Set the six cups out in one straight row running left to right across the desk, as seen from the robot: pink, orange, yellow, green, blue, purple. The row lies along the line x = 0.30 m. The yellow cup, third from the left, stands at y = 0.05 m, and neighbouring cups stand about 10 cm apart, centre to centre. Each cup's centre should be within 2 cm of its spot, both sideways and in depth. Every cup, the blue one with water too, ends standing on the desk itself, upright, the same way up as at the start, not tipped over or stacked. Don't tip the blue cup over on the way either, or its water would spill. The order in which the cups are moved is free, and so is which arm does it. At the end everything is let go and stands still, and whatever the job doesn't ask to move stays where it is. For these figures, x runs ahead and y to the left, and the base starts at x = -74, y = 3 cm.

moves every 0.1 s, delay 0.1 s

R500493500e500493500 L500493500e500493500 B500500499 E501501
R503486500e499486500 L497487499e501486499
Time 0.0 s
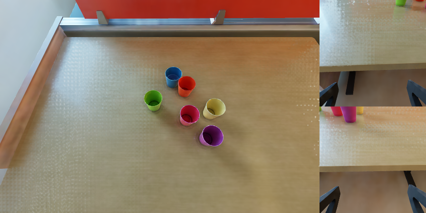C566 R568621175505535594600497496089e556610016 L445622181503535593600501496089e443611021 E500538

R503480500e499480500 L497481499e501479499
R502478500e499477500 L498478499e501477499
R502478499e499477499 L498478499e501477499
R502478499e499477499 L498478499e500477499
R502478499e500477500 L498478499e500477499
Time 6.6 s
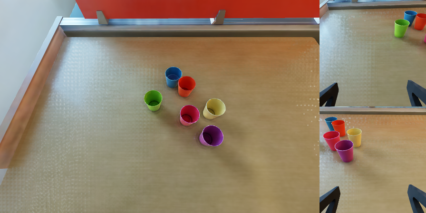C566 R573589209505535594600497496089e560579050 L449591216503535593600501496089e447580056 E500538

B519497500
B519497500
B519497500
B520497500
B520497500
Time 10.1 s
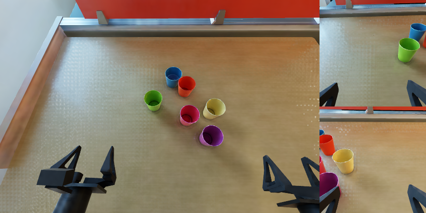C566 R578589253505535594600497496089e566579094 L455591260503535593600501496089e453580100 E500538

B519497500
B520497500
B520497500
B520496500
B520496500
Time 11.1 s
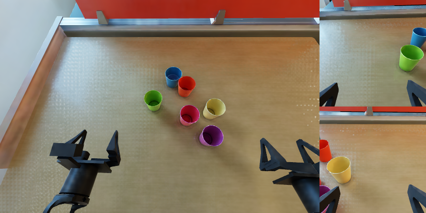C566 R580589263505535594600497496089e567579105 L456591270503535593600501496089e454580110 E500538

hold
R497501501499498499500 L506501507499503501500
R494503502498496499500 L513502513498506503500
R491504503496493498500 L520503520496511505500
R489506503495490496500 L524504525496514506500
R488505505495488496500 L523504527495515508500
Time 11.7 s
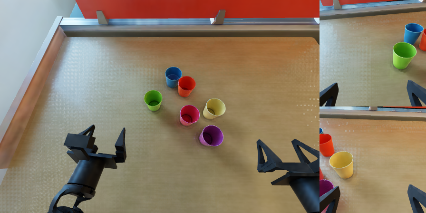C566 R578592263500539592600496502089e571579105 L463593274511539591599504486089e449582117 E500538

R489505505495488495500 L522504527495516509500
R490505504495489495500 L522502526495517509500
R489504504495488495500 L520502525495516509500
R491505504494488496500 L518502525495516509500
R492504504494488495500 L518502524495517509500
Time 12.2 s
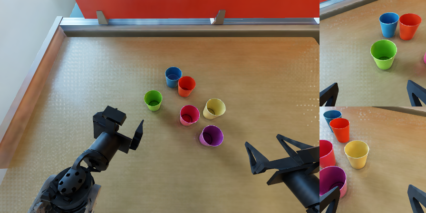C566 R572595265486547587597491521089e584580109 L475596284529549582591514460089e435585134 E500538

R492503505495488495500 L515502524495516509500
R491503504495488495500 L513501524495516509500
R493504504494489495500 L515501524495516509500
R493503504494488495500 L515501524496516509500
R493503505495488496500 L513500525496516509500
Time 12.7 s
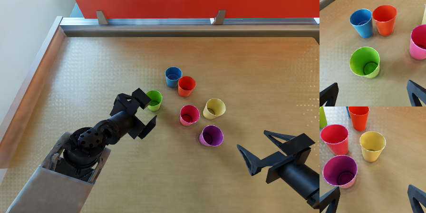C566 R567599266473558577590488541089e599579117 L487599292544562565572519433089e420582158 E500538

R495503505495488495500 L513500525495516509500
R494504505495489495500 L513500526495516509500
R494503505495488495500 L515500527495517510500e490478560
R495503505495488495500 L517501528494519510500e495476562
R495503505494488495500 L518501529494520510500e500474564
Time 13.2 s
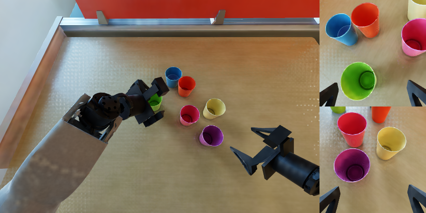C566 R561602266461569561577489562089e615576130 L496603300551574544547520414089e413575183 E500538

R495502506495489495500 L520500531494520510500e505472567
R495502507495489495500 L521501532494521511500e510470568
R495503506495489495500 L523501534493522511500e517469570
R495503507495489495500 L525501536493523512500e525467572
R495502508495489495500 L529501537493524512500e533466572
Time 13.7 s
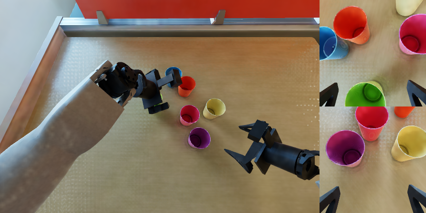C566 R556606267455578544562492578089e626572145 L504606307550583524521516404089e416567205 E500538

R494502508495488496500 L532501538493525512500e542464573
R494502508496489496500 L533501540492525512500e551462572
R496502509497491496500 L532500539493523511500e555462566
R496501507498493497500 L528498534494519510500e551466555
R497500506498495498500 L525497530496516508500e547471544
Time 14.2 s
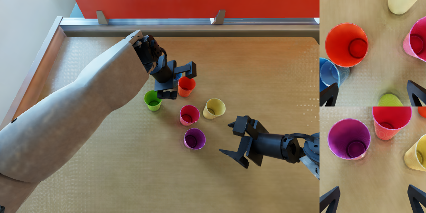C566 R552610268453584527546497589089e631568159 L514610317542590503492507401089e430557225 E500538

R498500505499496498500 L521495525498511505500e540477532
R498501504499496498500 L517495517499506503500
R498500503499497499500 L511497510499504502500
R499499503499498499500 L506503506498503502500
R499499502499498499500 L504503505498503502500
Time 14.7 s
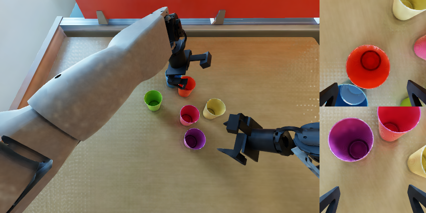C566 R551611269453586522541499591089e632567165 L523609326536593494476503403089e446548238 E500538

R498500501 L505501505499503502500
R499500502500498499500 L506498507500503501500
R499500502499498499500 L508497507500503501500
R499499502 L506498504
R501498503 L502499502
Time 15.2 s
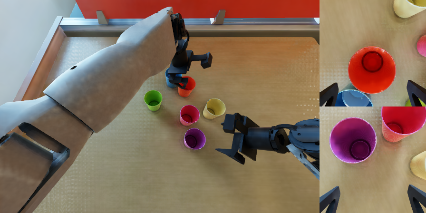C566 R550612269454587519538500593089e632566167 L525611328533594491472500404089e452546240 E500538

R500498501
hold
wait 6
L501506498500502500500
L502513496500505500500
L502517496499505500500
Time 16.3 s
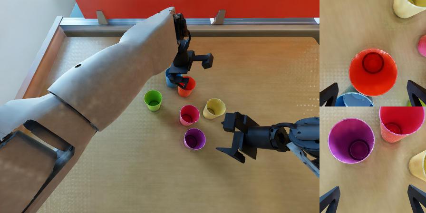C566 R550612270454587519538500593089e632566168 L525612328533594490469500405089e454546241 E500538

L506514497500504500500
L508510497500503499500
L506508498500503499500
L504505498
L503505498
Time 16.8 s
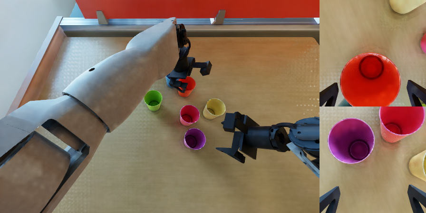C566 R550612270454587519538500593089e632566168 L526618327532594487463500407089e457546241 E500538

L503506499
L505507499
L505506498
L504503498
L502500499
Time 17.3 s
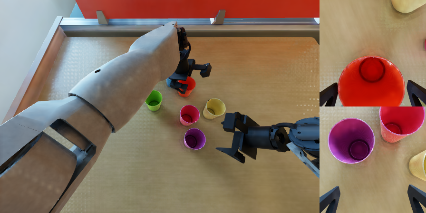C566 R550612270454587519538500593089e632566168 L527621327532594487463500407089e459546240 E500538

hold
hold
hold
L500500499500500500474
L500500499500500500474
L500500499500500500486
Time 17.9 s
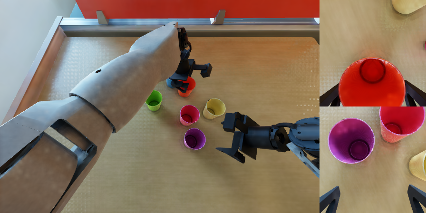C566 R550612270454587519538500593089e632566168 L528621327532594488463500407076e459546240 E500538

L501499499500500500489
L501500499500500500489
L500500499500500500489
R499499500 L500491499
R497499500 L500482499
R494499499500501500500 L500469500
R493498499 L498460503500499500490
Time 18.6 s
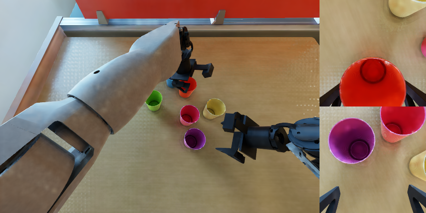C566 R550612270454587519538500593089e632566168 L528618325532594487462500407075e458546240 E500538

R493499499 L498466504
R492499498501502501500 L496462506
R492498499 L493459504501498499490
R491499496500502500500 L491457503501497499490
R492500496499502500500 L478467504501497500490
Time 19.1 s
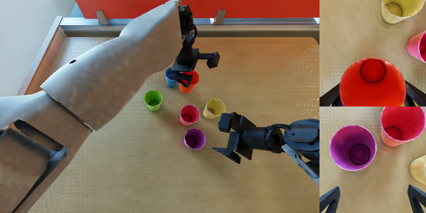C566 R547612270454587521540499592089e630568168 L527606324531594486463499407075e451545241 E500538

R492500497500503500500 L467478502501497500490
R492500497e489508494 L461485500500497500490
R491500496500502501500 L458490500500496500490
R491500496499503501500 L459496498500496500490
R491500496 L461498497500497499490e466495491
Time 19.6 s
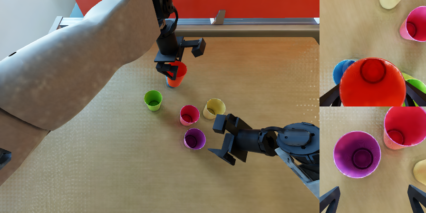C566 R543612269456587522543499590089e626571166 L512596325532594490468500405075e436543240 E500538

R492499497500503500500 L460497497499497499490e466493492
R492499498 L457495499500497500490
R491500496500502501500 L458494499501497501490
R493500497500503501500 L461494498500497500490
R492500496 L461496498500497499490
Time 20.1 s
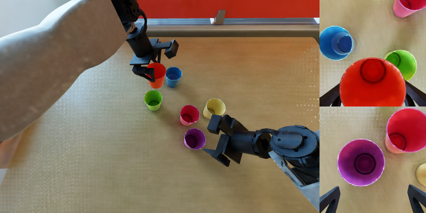C566 R540612268456587524547499588089e622574165 L493596324532594491473500404075e422542235 E500538

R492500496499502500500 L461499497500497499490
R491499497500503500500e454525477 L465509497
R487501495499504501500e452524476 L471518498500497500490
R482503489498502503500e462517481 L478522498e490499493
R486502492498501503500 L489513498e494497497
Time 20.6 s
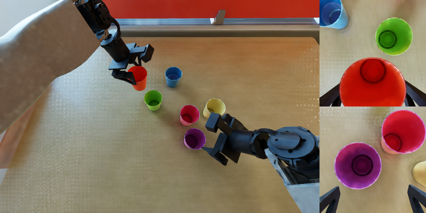C566 R538611269459587527551498586089e610581159 L477601324533594493478500403075e413543230 E500538

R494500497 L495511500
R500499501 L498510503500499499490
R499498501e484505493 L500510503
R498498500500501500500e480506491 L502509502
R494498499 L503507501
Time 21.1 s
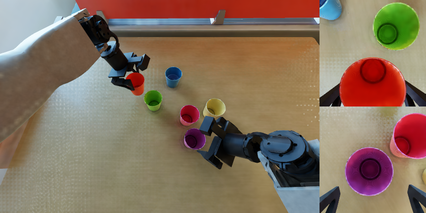C566 R535612267458587525550499586089e604583157 L474608323533594492479499402075e412544229 E500538

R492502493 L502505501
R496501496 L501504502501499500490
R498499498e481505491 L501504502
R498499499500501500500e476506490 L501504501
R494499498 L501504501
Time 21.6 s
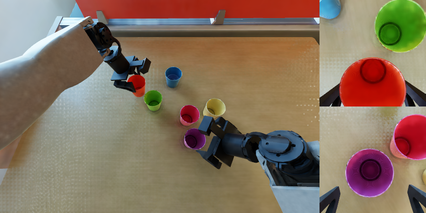C566 R536612268459587527552498586089e598585155 L474613323533594493480500402075e414545228 E500538

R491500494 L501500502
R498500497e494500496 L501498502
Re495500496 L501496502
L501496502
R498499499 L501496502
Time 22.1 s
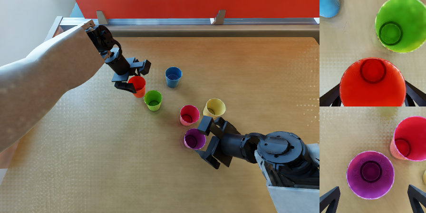C566 R534612267458587527552499585089e593587153 L474614323533594493480500402075e414546228 E500538

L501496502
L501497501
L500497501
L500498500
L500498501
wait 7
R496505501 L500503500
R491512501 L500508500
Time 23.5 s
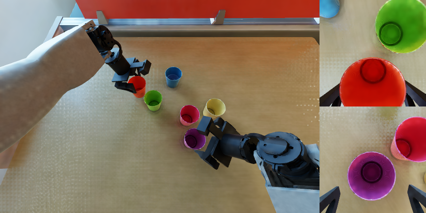C566 R533612267458587527552499585089e591587153 L474615323534594493480500402075e415546228 E500538

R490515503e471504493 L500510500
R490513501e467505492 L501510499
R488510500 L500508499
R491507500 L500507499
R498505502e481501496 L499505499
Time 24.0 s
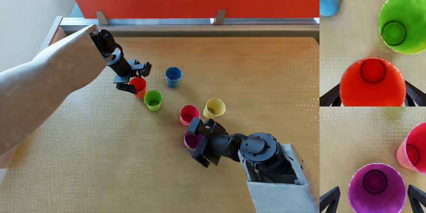C566 R528618268457586527552499586089e581589151 L475618324534594493480500402075e416547229 E500538

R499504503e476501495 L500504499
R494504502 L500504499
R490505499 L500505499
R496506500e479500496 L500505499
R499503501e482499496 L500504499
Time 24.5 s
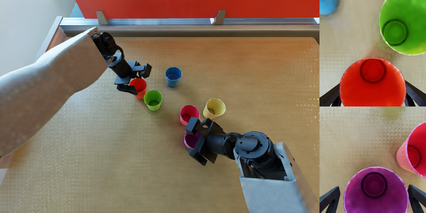C566 R528621269458587527552499586089e574590150 L475620324534594494480501402075e417547229 E500538

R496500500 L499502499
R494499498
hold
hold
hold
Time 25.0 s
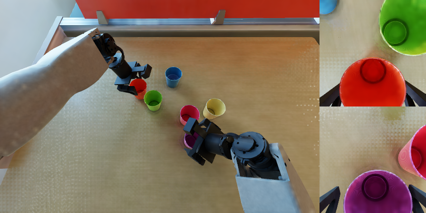C566 R527621269458586527552499586089e570590149 L475621324534594493480501402075e417547229 E500538

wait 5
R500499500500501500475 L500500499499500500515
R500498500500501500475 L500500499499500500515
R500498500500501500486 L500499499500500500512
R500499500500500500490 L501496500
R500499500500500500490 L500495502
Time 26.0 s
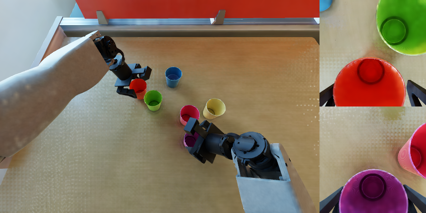C566 R527621269458586527552499585074e570590149 L474622323533594493480500402088e418548228 E500538

R500498500500500500490 L501495503
L501496502
R500490500 L499492501
R500481500 L498489500
R500468501e492499505 L498484501
R501461503e490499508 L496482501
R497464505 L496483503
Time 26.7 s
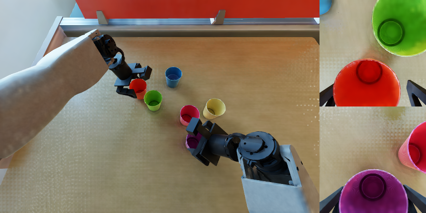C566 R529616268459587525553500585074e570590150 L474620322533594492479499402088e416547228 E500538

R503459513 L498476502500498499500
R511453519e505497531 L499468499500496499500
R521462530e504497536 L509472494500495498500
R524474537503501499490 L517481490501495498500
R519487532 L523490486500496498500
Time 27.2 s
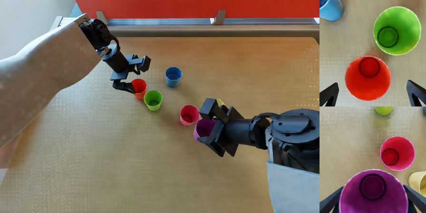C566 R532599273458587526553500585074e570590159 L475610322535594494483499401088e412545227 E500538

R520492531 L526496482500496497500
R522494532 L526500482499495497500
R525494534 L526502481499494497500
R515494522 L515500490500496498500
R513494521 L516499490500497498500
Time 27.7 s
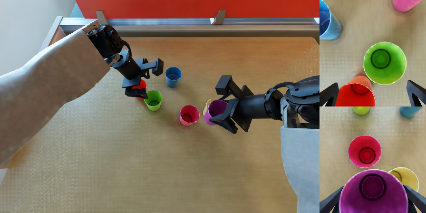C566 R543598288458587526553500585074e574588172 L486607315538592497493500400088e410549223 E500538

R517495526 L520499488500495498500
R522498531 L525499485500493497500
R516493523 L519501486499497498500
R516492523 L519502487499497498500
R518494527 L521501488500495498500
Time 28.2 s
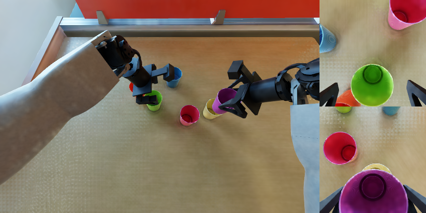C566 R552597298458587526554500584074e577585182 L495607309542591501500501400088e411553220 E500538

R522497532e517487528 L526500485500494497500
R515492524e517489520 L520500487499497497500e509512491
R520492524 L520502487499497497500e510513490
R521496527 L522502487500495498500
R521499531 L525503484500494498500
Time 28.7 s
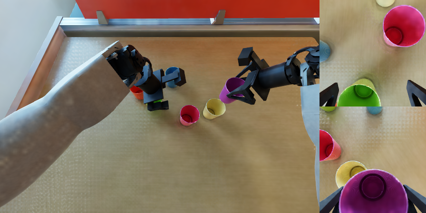C566 R561597309458587527553499585074e583581191 L504607304545589504508500400088e414558216 E500538

R513495521e514488518 L519502487499497498500
R513501521e514489514 L520502488499497498500
R518513521 L521502488500495498500
R519520522 L523502487500495497500
R509509515 L519503487499498498500
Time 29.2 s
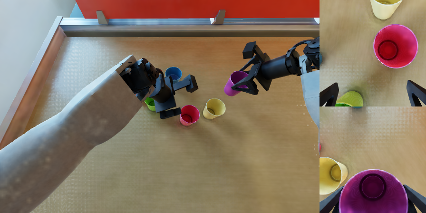C566 R570603320459587526553499585074e587576199 L513609299546588509518501402088e418564211 E500538

R502507509 L516503489499498498500
R499508507e505496502 L513502492
R499512504e506497501 L513502491499499499500
R502512502 L511503493499498499500e511508492
R503507503 L509501495e511508492
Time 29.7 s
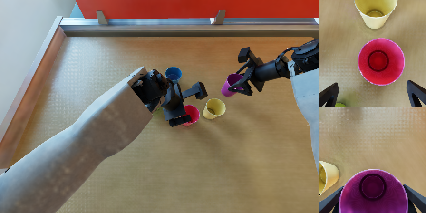C566 R571609323458587526553500585074e588575201 L520611294548587509520500402088e421567208 E500538

R502505502 L508501494
R500504502 L507501494
R500504503 L506500496500499499500
R500504503 L506500497
R499504502 L506502496
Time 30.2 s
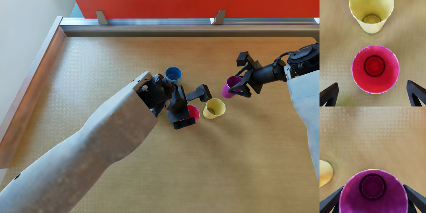C566 R573614323459587526553500585074e588575201 L523611292549587510522500402088e424570206 E500538

R498500502 L504500498
R498498502 L502499500
R499496502
R499496502
R499496502
R499496502
R499496502
R499496502
R500497501
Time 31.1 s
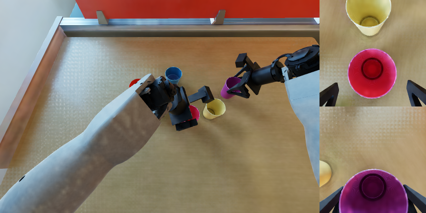C566 R573616323459587526553500585074e587575201 L524612291549586510522499402088e425571205 E500538

R500498501
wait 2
R500504500 L503505499
R500509499 L507511500
R499511499 L510514499500499500500
R498511498 L508514500
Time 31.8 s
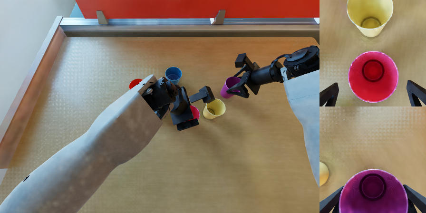C566 R573617324459587527553499585074e587575202 L526613292549586512523500403088e427572205 E500538

R499509498 L507511498
R499507498 L506508499
R500504499 L504505500
R500504499 L504505499
R500505498 L504506500
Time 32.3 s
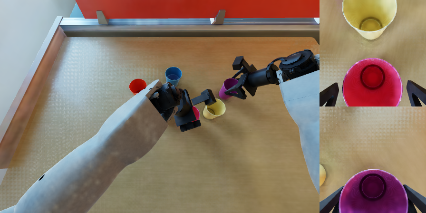C566 R573620324459587527553499585074e586575202 L528618292549586512524500403088e430573204 E500538

R500506498 L504507499e510504496
R500506499 L504507499e511504495
R500504498 L505504496
R500501498 L502501498
R499502498
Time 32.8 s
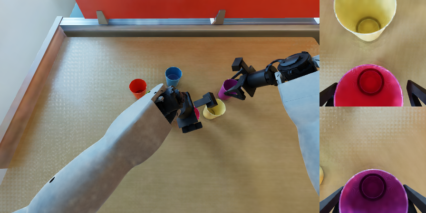C566 R573621325458587527553499585074e586575202 L531621292548587512523500403088e434575203 E500538

R499501498
R500501498
R500501498
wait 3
R500501499500501501516 L500499500500500500475
R500501499500501501516 L500499500500500500475
R499500499500500500513 L500499500500500500486
R500497501 L500499500500500501489
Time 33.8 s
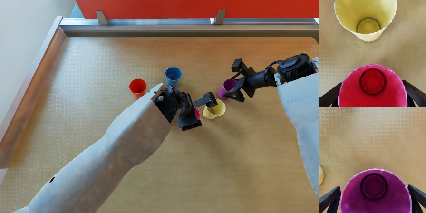C566 R573622324458587527553499585087e586575201 L530621292549587512523500403075e434575203 E500538

R501495503 L500499500500500500489
R501496502 L500498500500500500489
R500497501
R501494500 L500489500
R503490499 L501480500
R503486499 L500469500
R504485499 L500460502
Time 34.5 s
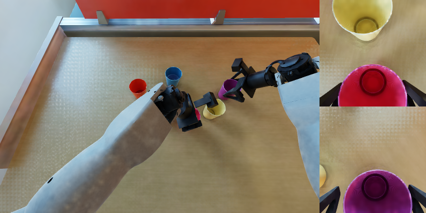C566 R572621324458587527553499585088e586576201 L530620291548587510523498403075e433575203 E500538

R505487499 L500464503
R505480498 L490460507
R506472497 L479454509
R497475500500499498500 L467463515e481487507
R487483504 L462476521e483490503
